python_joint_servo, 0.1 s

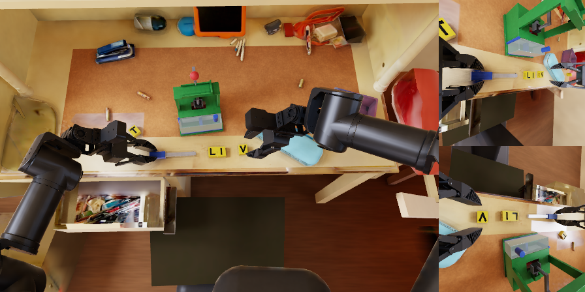R joints -102 -35 119 -95 -60 25 37, 473 -39 49, -2 50 -87, 100 4 0, 48. L joints -37 59 -44 -82 22 4 -71, 459 257 21, 2 -72 -70, -100 -4 0, 20. Camera 150 58 974, 33 -1 -94, -2 -100 0
right.servo_j([-1.784, -0.612, 2.078, -1.654, -1.055, 0.441, 0.637])
right.gripper.move(0.048)
left.servo_j([-0.653, 1.031, -0.768, -1.435, 0.389, 0.064, -1.246])
left.gripper.move(0.020)

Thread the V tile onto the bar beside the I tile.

right.servo_j([-1.746, -0.577, 2.079, -1.617, -1.052, 0.425, 0.619])
left.gripper.move(0.000)
